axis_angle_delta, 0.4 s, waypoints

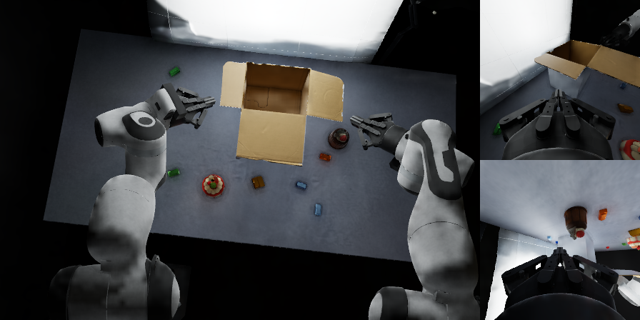R 776 -226 108, 49 70 -52, -82 57 -1, 1. L 777 199 136, 50 -70 -52, -82 -58 0, 1. Camera 366 62 1308, 21 3 -98, 11 -99 0

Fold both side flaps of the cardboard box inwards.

right position: 0.5 0.3 -0.2; rotation: 0.92 -0.39 -0.03 1.1; gripper: 0.0
left position: 0.4 -0.2 -0.4; rotation: -0.89 -0.38 -0.26 1.2; gripper: 0.0
